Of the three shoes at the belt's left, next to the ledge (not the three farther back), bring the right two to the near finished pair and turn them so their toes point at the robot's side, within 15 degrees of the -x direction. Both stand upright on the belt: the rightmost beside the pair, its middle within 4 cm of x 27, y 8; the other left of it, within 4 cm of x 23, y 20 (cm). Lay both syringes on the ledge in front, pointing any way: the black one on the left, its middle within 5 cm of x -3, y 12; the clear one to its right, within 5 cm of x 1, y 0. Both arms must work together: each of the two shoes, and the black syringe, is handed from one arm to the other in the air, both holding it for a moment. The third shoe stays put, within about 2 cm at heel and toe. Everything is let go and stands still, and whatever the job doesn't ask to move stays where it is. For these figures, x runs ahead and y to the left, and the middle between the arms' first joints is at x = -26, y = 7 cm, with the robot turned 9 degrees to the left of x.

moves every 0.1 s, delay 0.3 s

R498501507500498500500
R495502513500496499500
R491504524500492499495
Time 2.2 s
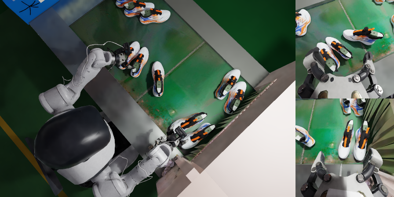C579 R557793255562557553566499425121e464789174 L480792376577559521528498404120e377783312

R488506531500490499494
R488505530500491499500
R488506530499491499495
R488506533500490498500
R487506535500489498500
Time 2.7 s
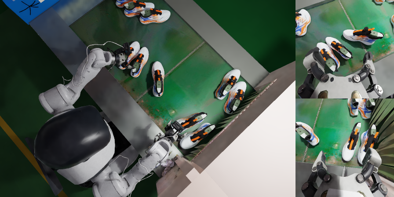C579 R553794265557556560574498432116e466789176 L480792376577559521528498404120e377783312

R486506535499489499495
R487505535500489499500
R487505535500489499500
R487506534500489499495
R487505535500489498500
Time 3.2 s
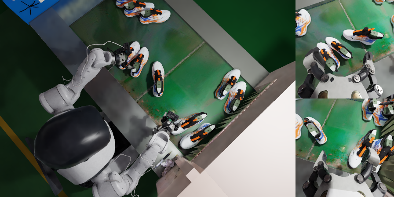C579 R547798282546556569585495447110e471790181 L480792376577559521528498404120e377783312

R487506535500490498500
R486505535500489499500
R486506535500489499500
R488505535500490498500
R487506534499489498492
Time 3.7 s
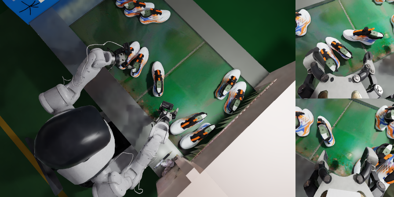C579 R540801300533555577593492465104e477789189 L480792376577559521528498404120e377783312

R487505534499489499492
R487505535500490499495
R487504535500489499495
R487505534500489498500
R489504531500491498500
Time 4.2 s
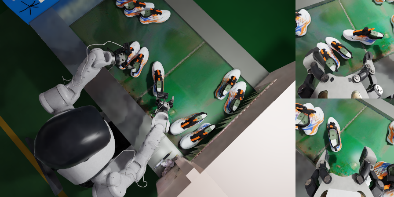C579 R534804317519555581598490484097e483787199 L480792376577559521528498404120e377783312

R492504520499494499500
R494502517500495500500
R494503516500495499500
R494502515500495499500
R495502512500496500500
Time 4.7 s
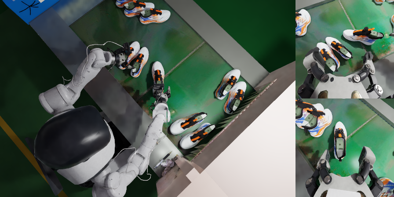C579 R528806331507555583599488499093e488783209 L480792376577559521528498404120e377783312

R496501510500497500500
R496501509
R498500506
R497501505500498499500
R497501506
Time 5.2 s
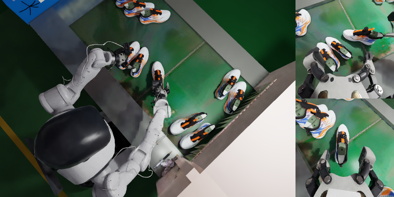C579 R526807337502554584599487506093e490781214 L480792376577559521528498404120e377783312

R497501506499498500500
R497500506500498500500
R498500504
R498501502
hold
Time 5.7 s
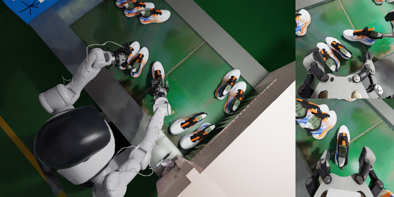C579 R525808340500555584599486509093e490779216 L480792376577559521528498404120e377783312

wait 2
R499503502 L500500497500502500500
R500506504 L501500494500505500500
R500513509 L501501489501510501500
R500518514 L501503485502514501500
R499521514499499500500 L502504482502516501500
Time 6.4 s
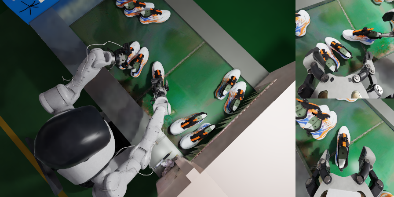C579 R525808341500554584599486509093e491779218 L480792375578559520525498403120e377782313

R499520514 L502504481501517501500
R500517511 L502503481501517501500
R500514509 L502503482502517501500
R500509506500500500460 L502503481502517501500
R500505504500500500460 L502502481502517501500e487482527
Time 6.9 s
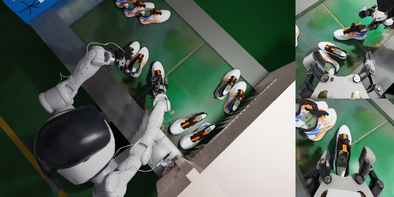C579 R525817348499554584598486510093e491775223 L482793366580559499498501400120e373779318

R500502502500500500460 L503502481502517501500e487479531
R500501500500500500460 L501505481502517502500
R500500500500500500460 L502504481501517501500
R501500500500500500460 L503502481502517500500e499481527
R501498499500500500460 L503501482502517500500e497474532
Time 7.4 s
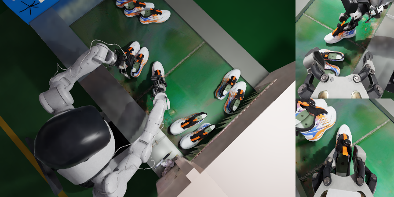C579 R524821350499554584598486510047e492773227 L483793355576561476467504406120e369772330

R501496498500500500460 L500504483502517502500
R501490497 L501504483502516502500
R501484496 L500504484503516502500
R500475495 L500504483502516502500e511449538
R498470494 L500504484502516502500
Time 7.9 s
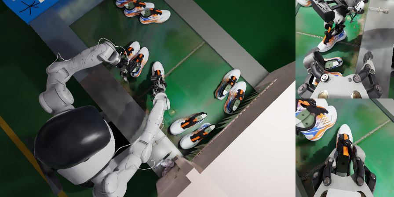C579 R524821349499556583598486511045e491774226 L484794345565561455440506421120e370760344

R494472487502499500490 L500504485503516501500
R490476480502498500490 L501502485503516501500
R486482474502497501490 L501501487503515501500
R483486471502496501490 L502501489503513501500
R486490477502497500490 L502501492502510501500
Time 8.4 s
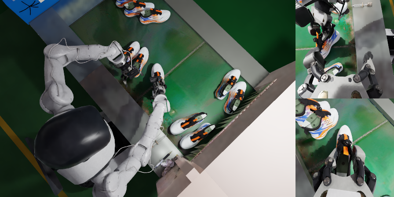C579 R522812343498557582598486512045e490778219 L484795334549563440419508442120e377738360

R485491477502497500490 L502500491502510500500
R482490474502496500490 L502500490502511500500
R483491475502496500490 L502500490501510501500
R482492476502496500490 L502502491502510501500
R478492475502496500490 L502503490502510500500
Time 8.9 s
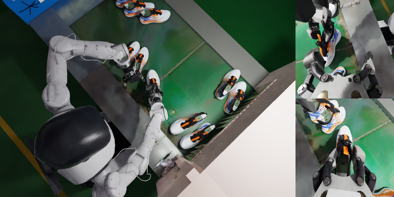C579 R514809330492557582597487518045e487784207 L484796328535565432408509461120e389726365

R479493477501496500490 L502502490501509500500
R478493478501495500490e497502475 L501506492501507501500
R478493479502496500490e498501475 L502508493501505501500
R478494481502496500490 L501508493500503500500e515492499
R484495489501497501490 L501505495e512488499
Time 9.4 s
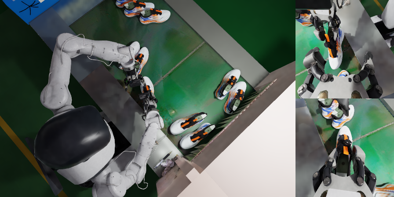C579 R504807317486557581596486526045e483787194 L485797322522567429403509478120e399721366

R487494492501498501490 L500507499
R488494491502498500490 L501508498501501500500
R488494491502497500490 L500508497
R490495493 L500507497e510492499
R492494495 L500506498e511489499
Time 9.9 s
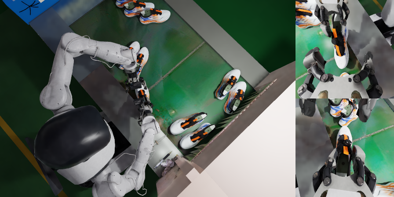C579 R496807309482556581594487530045e481788186 L486800320519567428402509482120e405718366

R493495496e504498493 L500504500
R496495499e506497495 L501502500
R495494499501498500490 L501502500
R495493498 L501503499e509492498
R494494497 L500505498e510491498
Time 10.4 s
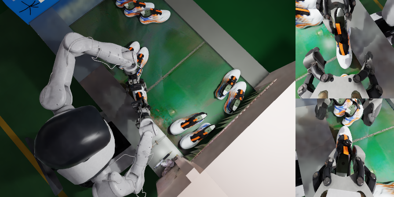C579 R492807305481556580594487532045e480787181 L486803318518567428402509483120e408716365

R495495498 L499504500
R497495500
R499495501
R499494501
R499494501
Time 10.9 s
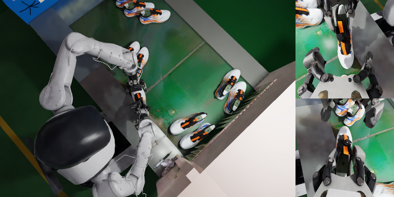C579 R490807304480557580593487533045e481787179 L486805318518567428402508483120e411714364

R499496501
R500498500
hold
hold
hold
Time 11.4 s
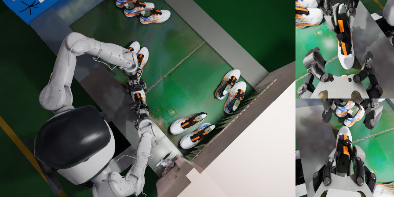C579 R490806304479556580593487533045e481787179 L486805318519567428402509483120e411715364

hold
L501503497
L502507493
L503516485499501501500
L505522478e521509494
L505524476498501501500e522511493
L503525477
L503521480498501501500
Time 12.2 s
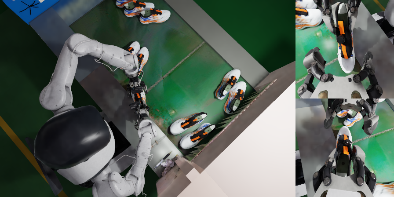C579 R490805304480556581593486533045e481787179 L488808313519566428402509483120e414717363

L502517483
L502511490
L501507493
L501503497500500500460
L500501499500500500460
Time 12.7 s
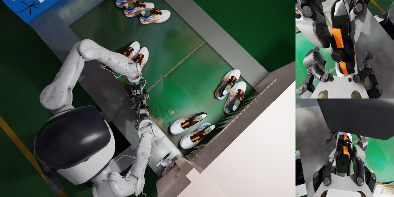C579 R490805304480556581593486533045e481787179 L490818303517565426402507484120e422722360

L500501500500500500460
L500501500500500500460
L501500500500500500460
L500500500500500500460
L500500500500500500460
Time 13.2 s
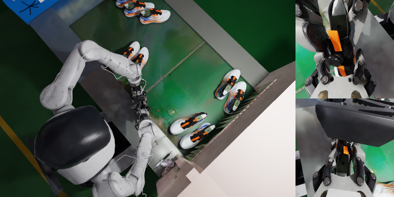C579 R490805304480556581594486533045e481787179 L490820302517564425402507484076e423723360

hold
R499498499500499500534
R500496497500499500534
R504492491500500499528
R509494484498501499509 L501498499
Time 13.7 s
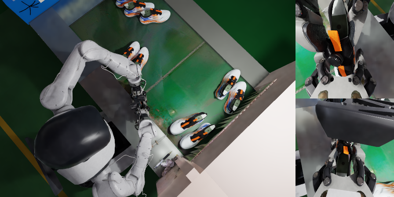C579 R490805304479555581593487533047e481787179 L490820302517565425402507484076e423723360

R510490478 L502498499
R512487474 L502498499500499500490
R518492470497505499507 L508499499500495500490
R522499467496508499507 L513500498500491500490
R516504475496506499500 L510501498500493500490
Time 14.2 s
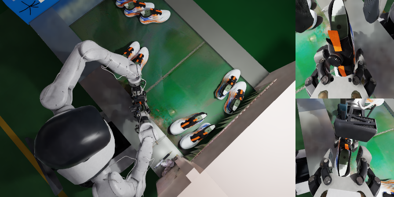C579 R490798298478554581593487534076e482785174 L490820303517565426402507484076e423724360

R518508475496507500511 L509501497500492500490
R522511471496510501511 L513501498500489500490
R525514467494511500507 L515501497500488500490
R516511478495507500500 L508501498500493500490
R517510478496507500511 L508501497500493500490
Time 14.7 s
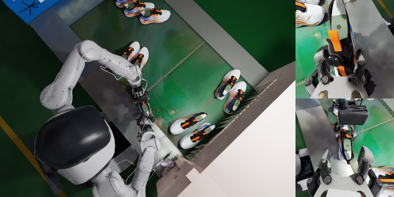C579 R498795285486556582596488524089e481781163 L496820302528565429405507469076e422724360

R521511472496509500511 L513502498500489501490
R525514466494511500507 L515501497499489500490
R516511476495508500500 L509500497500493500490
R516510477496507500510 L509501497500492501490
R521511471496509501510 L514501497500489500490
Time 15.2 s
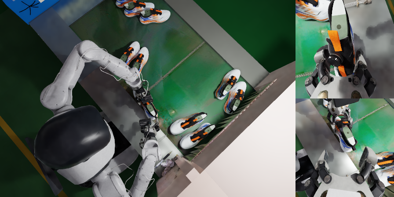C579 R507798273498560580599490510102e478777152 L503821302540565436412507452076e421726360

R525514466494511501507 L516501497500488500490
R523513468494511500508 L519501495500486501490
R521512470495510500507 L522502495500483501490
R514509479496506500500e496490489 L524501494500482500490
R508507487497503500500e500493493 L523502493500483500490
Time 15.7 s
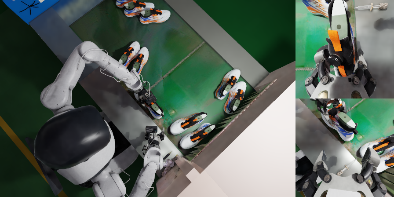C579 R516802261509564576600492495114e473771144 L510822302552566446424507435076e422728359

R505505492 L523501493500483500490e507518492
R504505495 L523502493500482501490e508520490
R503505496 L523501493499482501490
R503504496 L524501493499483500490
R503504496 L525502496500482500490
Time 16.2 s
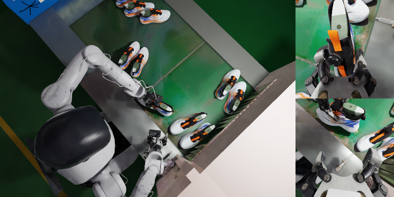C579 R520803254514566574599492489119e471768140 L524823301567567468451508413076e426734356

R503505496 L524502496500482500490
R503504497 L524502495500482500490
R501502498 L525502496500482500490
R501501498 L525502496500482500490
L525502496500481501490
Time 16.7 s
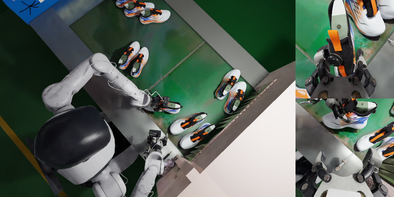C579 R520804254514567573599492488119e471768140 L537824300574567495486508401076e435743346

L524503496500482501490
L523503495500483500490e517518461
L518507497500486500490e512517464
L514511497499489501490
L508513500500493501490
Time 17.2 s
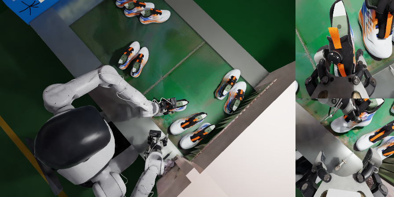C579 R521804253514567573599491488119e471768140 L549825299572567518517508402076e444750332

L504511500501497500490
L501511500
L501507499
L501505499
L500505499
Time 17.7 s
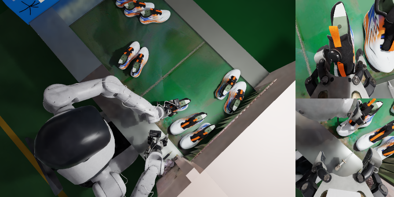C579 R521804253514567573599491488119e471768140 L554830299568568528530508405076e448755319

L500506498
L500507498e497508493
L500506499500500500529e497507494
L499507499499499500529
L499505499500500500524
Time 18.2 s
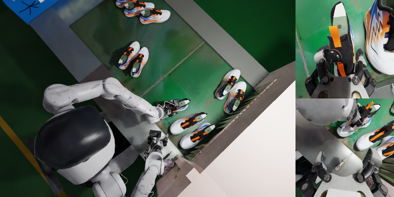C579 R521804253514567573599491488119e471768140 L554833299569567528530509405076e448757317

L496506498500500502506
L497504499
L497503499
L497503500
L497504499
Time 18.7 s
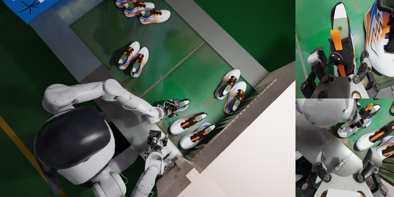C579 R521804253514567573599491488119e471768140 L555834299569566528531508405103e447758315

L498503499
L499502499
hold
hold
hold
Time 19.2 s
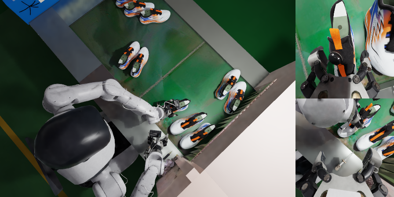C579 R521804253514567573599491488119e471768140 L554835299568567528531509405103e447758317

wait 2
L496494499
L493487499
L487470497
L481458495
L478454496
L475457499498498499500
L470468510498494499500e459535500
L470474518498492498500e463529500
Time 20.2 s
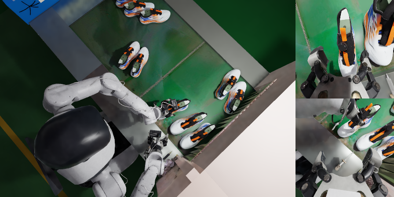C579 R521804253514567573599491488119e471768140 L548822298568567529530511405103e443758324

L477486516498494499500
L481493518499494499500
L481494526500493499500
L478498528500492500500
L479496530501492499494e475513498
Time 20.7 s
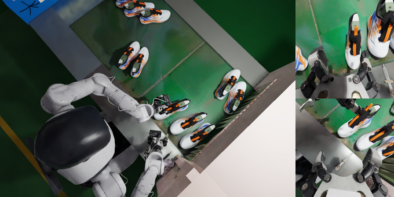C579 R521804253514567573599491488119e471768140 L536810304567566535538510408103e427770327

L478498529500492499494e474513497
L477500530500491499500
L486499518501494499500
L487497519501495499500e484509493
L483497525501493499500e479511490
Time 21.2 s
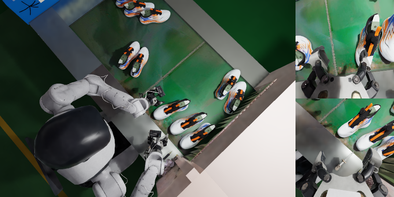C579 R521804253514567573599491488119e471768140 L525808319562564545551511415098e416775327

L478500530500491499500
L486500518500495499500
L486497520501495499495e484508489
L482496526501493499495e481510484
L477500529500491499500
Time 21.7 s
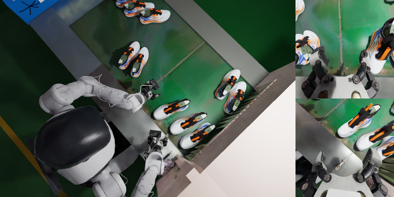C579 R521804253514567573599491488119e471768140 L517808331557563553560513421098e407778326

L486499518500494499500
L486497520501495499500e488507486
L482496526502493499500e485508481
L477499530501491499500
L487499519500495499500
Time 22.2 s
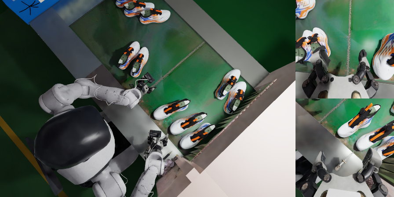C579 R521804253514567573599491488119e471768140 L509806344552560561568514428094e400781322

L487497521501494498495e492506483
L482496526502492498495e490507477
L476499530500491499500
L486498520500495499500
L487497521502495499500e497504482
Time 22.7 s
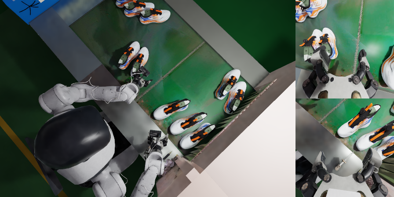C579 R521804253514567573599491488119e471768140 L501806355545558568576514437091e395784316

L482497526502493499500e497506476
L478499528500491499500
L485497520501494499500
L489498516501495499500e500502487
L489500517501496499500e502503483
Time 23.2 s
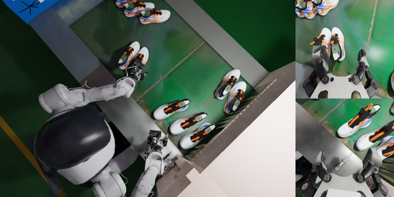C579 R521804253514567573599491488119e471768140 L492806367538557573583514446089e391785308

L488502516501496499500
L489502513501496499500
L493501509500497499500
L495503507e504501489
L497504505e505502486
